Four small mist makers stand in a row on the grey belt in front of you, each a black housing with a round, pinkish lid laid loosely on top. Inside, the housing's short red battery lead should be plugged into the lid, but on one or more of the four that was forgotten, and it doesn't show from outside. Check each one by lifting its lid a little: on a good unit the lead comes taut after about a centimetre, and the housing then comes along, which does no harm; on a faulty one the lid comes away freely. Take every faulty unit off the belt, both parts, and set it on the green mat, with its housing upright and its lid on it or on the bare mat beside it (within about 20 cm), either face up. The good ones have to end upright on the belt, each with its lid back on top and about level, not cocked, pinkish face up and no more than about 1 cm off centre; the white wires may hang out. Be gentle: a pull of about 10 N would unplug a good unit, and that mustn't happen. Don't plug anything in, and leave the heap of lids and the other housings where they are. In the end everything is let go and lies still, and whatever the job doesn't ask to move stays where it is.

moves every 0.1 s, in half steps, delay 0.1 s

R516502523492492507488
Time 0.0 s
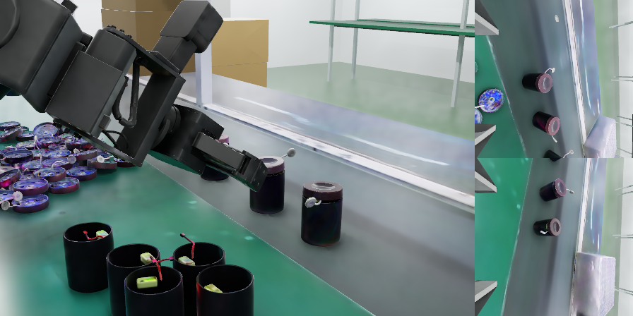C518 R500553400557560556570500428107e395543349 L425554544579559515521498402107e319542493

R532506544484484515488
R545498559482478514478
R546500562480476515485
R535498543485484508491
R535496543485484508500
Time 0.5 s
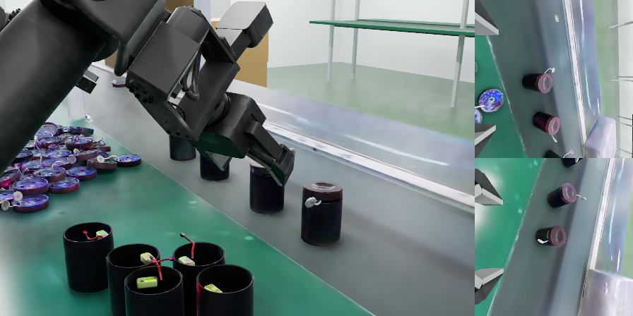C518 R507555411541574553579500439083e426538344 L425554544579559515521498402107e319542493

R538506551482478514500
R532498531483490507500
R519494511489500504500e573428468
R525496523482494509500e596410490
R544496543474486512500e627394527
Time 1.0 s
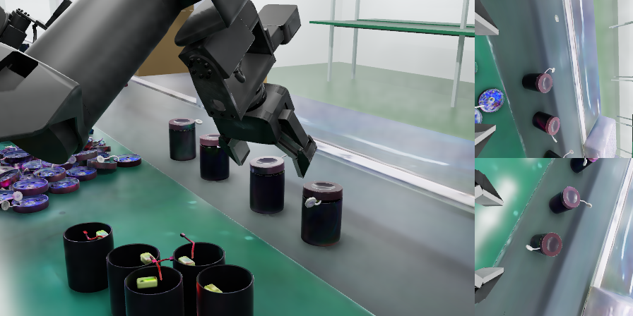C518 R512557420527583549586501449083e448525343 L425554544579559515521498402107e319542493

R545490530480490506500
R540494537480488506500
R539504548475482510500
R534496536482488505500
R534494541480488504500
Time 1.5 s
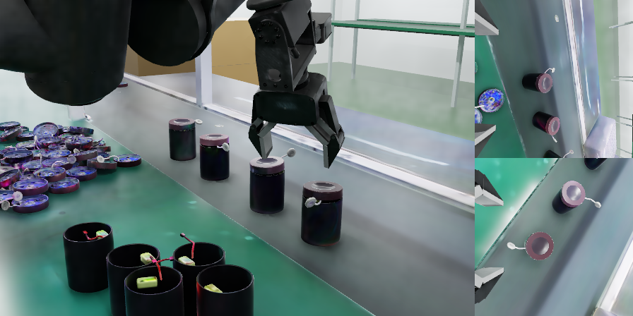C518 R521558430514593534592500460083e471505354 L425554544579559515521498402107e319542493

R538504547473484509500
R531496541480488504500
R531500528481492502500
R526510528480490506500e521444577
R525510532480488504500e518446579
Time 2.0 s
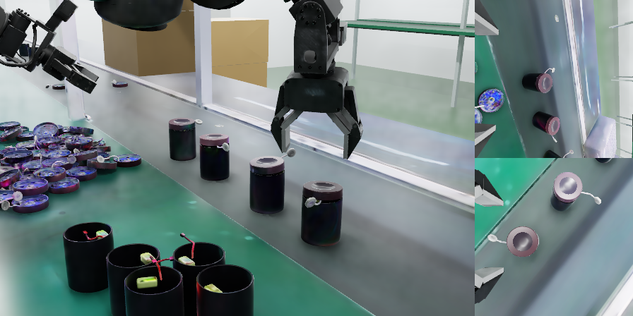C518 R528560439505598518595501470083e480493372 L425554544579559515521498402107e319542493

R525502518487494500500
R516510508488496501500
R507516503488494501500
R504516502491496500500
R504512502493496501500
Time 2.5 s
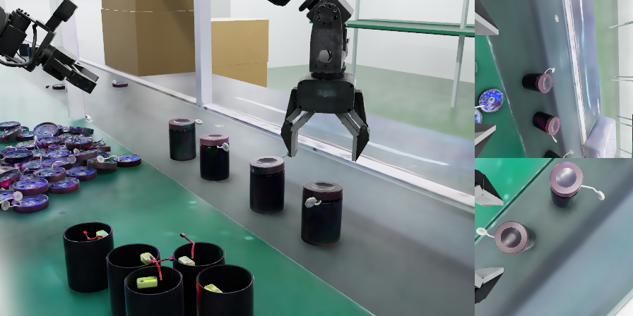C518 R531563443502600506597500476083e482486386 L425554544579559515521498402107e319542493

R504512502493496501500
R501510503494498499500
R501510503496498500500
R502510501495498502500e499486521
R502508501e499484520
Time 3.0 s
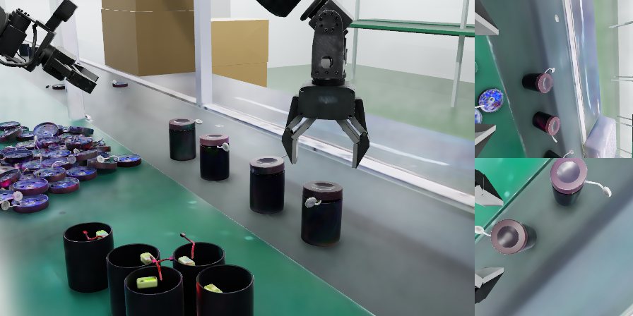C518 R531566443500600501598500478083e481486390 L425554544579559515521498402107e319542493

R507498499
hold
hold
hold
R499518502
R500534500
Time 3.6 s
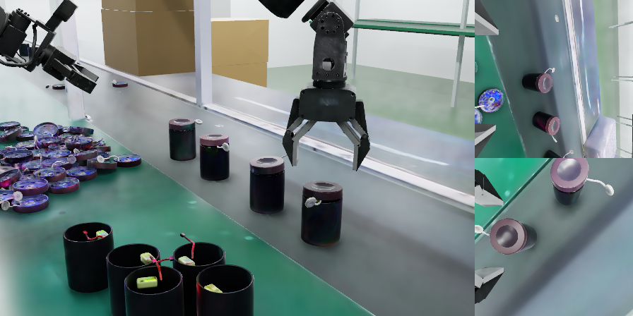C518 R532566443500600500598500479083e481484392 L425554544579559515521498402107e319542493

R495542497
R496524498
R498520499500498500494
R500520500500498500494
R496522498
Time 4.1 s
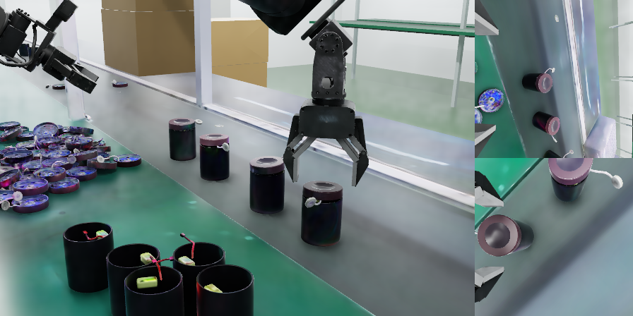C518 R532573443501600500598500479080e481487393 L425554544579559515521498402107e319542493

R498514499499500502473
R498506499500500500474
R498502499500500500483
R496502498499502502492
R499504497499502502492
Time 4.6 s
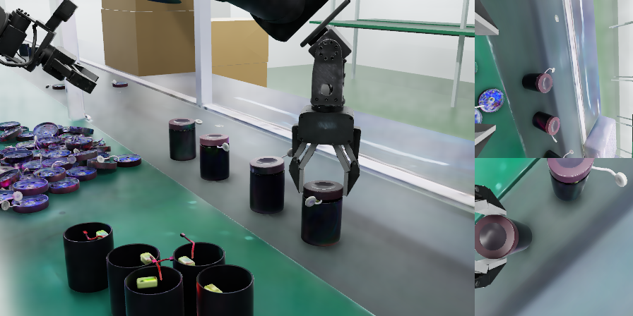C518 R532575444500600500598500479060e480489394 L425554544579559515521498402107e319542493

R498502499500500500492
R499496497
R499490497
R500484500
R502480501
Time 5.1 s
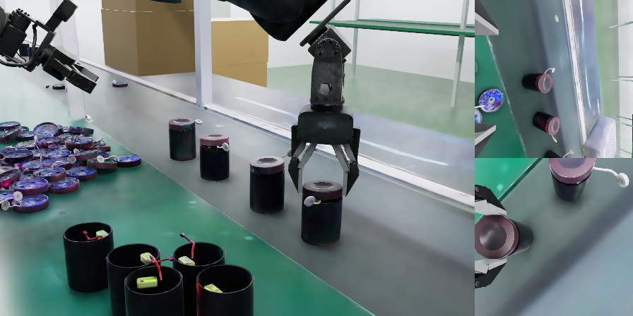C518 R532575443500600500598500479060e480488393 L425554544579559515521498402107e319542493

R502486501
R503492499
hold
hold
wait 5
R500492500
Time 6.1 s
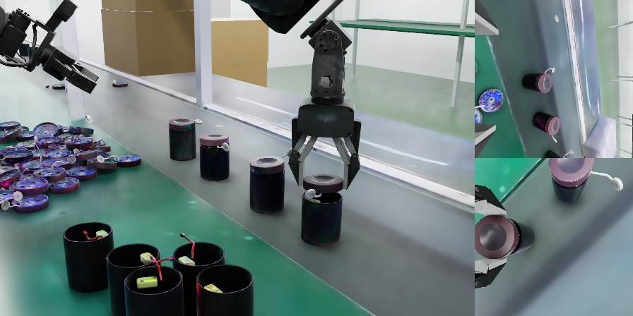C518 R532572443500600500598500479060e481487393 L425554544579559515521498402107e319542493

R500484500
R502488501
R502496501
hold
hold
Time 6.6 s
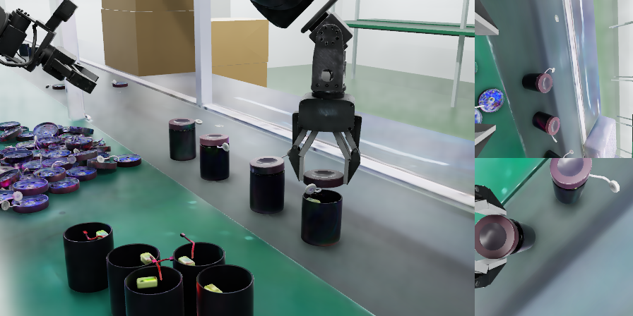C518 R532570443500600500598500479060e481486393 L425554544579559515521498402107e319542493

hold
R500514500
R499528502
R497530501
R496524503
R499512502500500500514
R497506501500500500513
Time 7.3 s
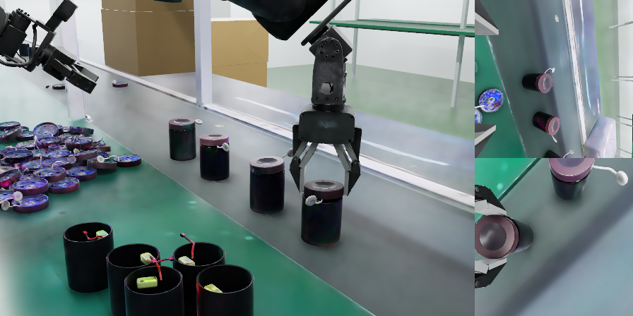C518 R532574443500600500598500479060e480488394 L425554544579559515521498402107e319542493

R499502502500500500510
hold
hold
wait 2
R497516501
R500532500
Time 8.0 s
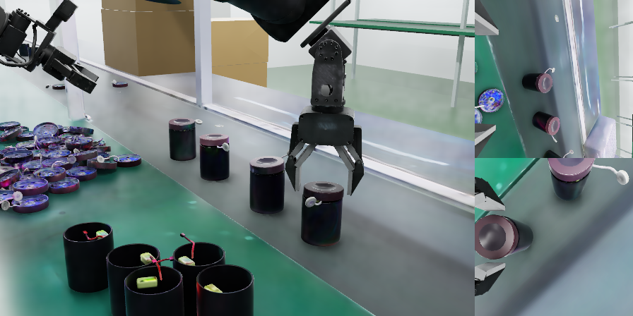C518 R532575443500600500598500479072e480489394 L425554544579559515521498402107e319542493

R498530499
R498518499
R500506500500500500479
R502502501500500500479
R502500501500500500486
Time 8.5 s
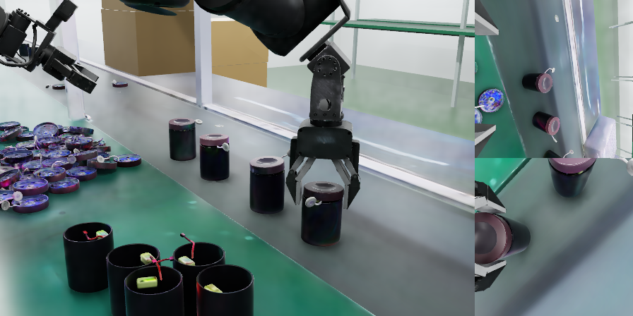C518 R532580443500600500598500479066e479492395 L425554544579559515521498402107e319542493

R500500500500500500491
R500500500500500500491
R500500500500500500491
R500490500
R500480500
R502460501
R504448500
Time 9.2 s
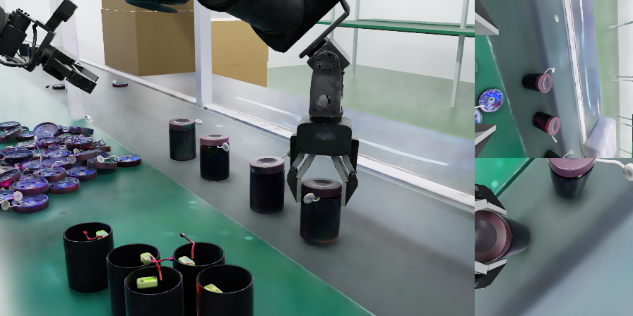C518 R531578443500600500598500479061e480491395 L425554544579559515521498402107e319542493

R504462500
R504484500
hold
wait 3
R475496483
R448496471
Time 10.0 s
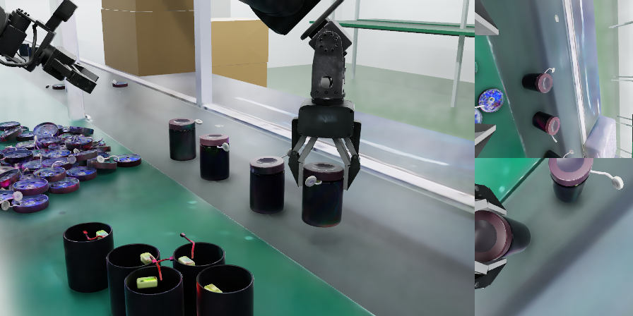C518 R531572443500600500598500479061e481487392 L425554544579559515521498402107e319542493

R463500480
R459500483
R445498472
R444498469
R445498472
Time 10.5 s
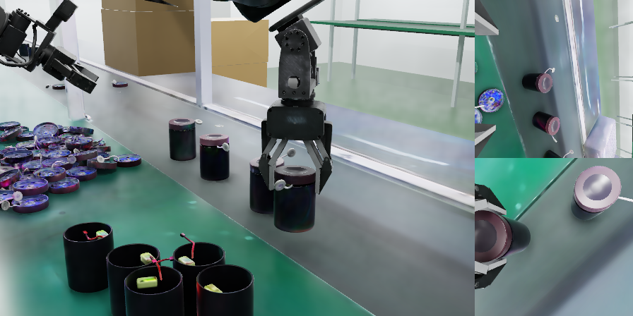C518 R519571436500600499598499479061e481489379 L425554544579559515521498402107e319542493

R439498469e494506448
R443500471e497492454
R453498469
R454498471
R457500473
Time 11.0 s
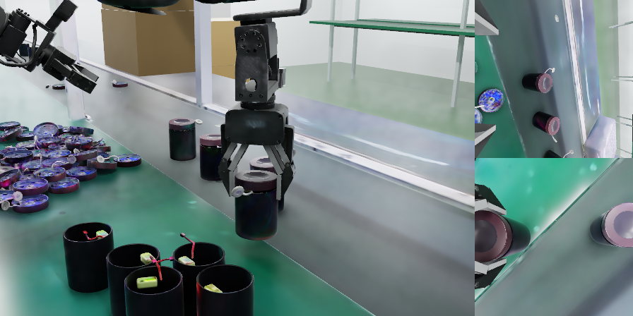C518 R505571429500600500598500479061e480490368 L425554544579559515521498402107e319542493

R470502479
R480512486
R485520490e499490488
R487522494e502482492
R495514491
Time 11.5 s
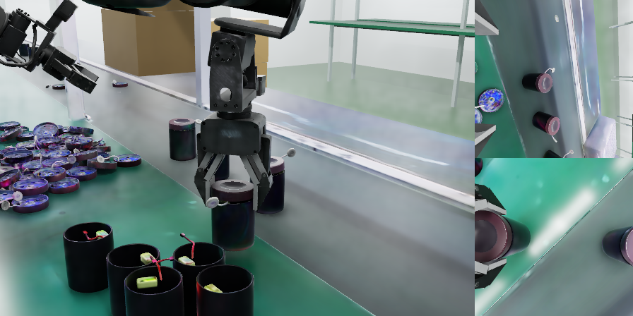C518 R498574425499600500598501479061e479490363 L425554544579559515521498402107e319542493

R496510494
R495510496
R494512495e504480497
R495510496e504474500
R505504494
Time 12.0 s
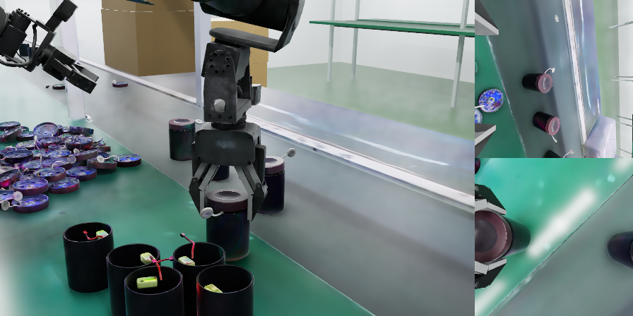C518 R496577424499600500598501479061e479488362 L425554544579559515521498402107e319542493

R504506497
R500508500
R500506500500500500516e504488502
R500504500500500500516e504486502
R503498499500500500512
